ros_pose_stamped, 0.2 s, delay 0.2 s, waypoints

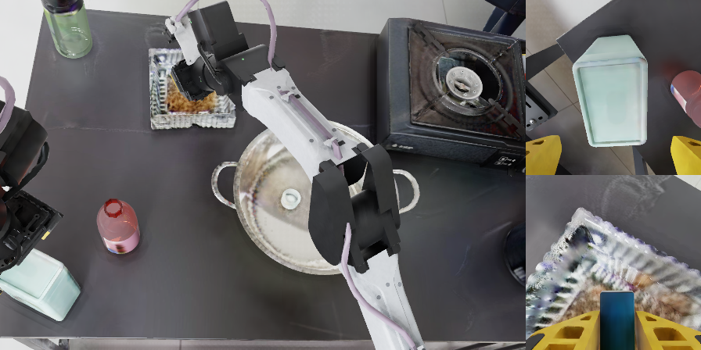R 568 11 52, 52 33 -79, 56 -83 3, 20. L 199 217 186, -1 0 -100, 84 -54 0, 72. Camera 8 24 861, 41 -15 -90, -5 -99 14
right_pose: {position: {x: 0.5676, y: 0.0114, z: 0.0519}, orientation: {x: -0.903, y: -0.280, z: -0.314, w: 0.083}}
right_gripper: {position: 0.0200}
left_pose: {position: {x: 0.1986, y: 0.2174, z: 0.1864}, orientation: {x: 0.876, y: 0.482, z: -0.004, w: 0.000}}
left_gripper: {position: 0.0720}

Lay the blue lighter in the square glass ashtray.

right_pose: {position: {x: 0.5677, y: 0.0116, z: 0.0519}, orientation: {x: -0.901, y: -0.282, z: -0.319, w: 0.085}}
right_gripper: {position: 0.0137}
left_pose: {position: {x: 0.1986, y: 0.2177, z: 0.1863}, orientation: {x: 0.874, y: 0.485, z: -0.005, w: -0.005}}
left_gripper: {position: 0.0716}
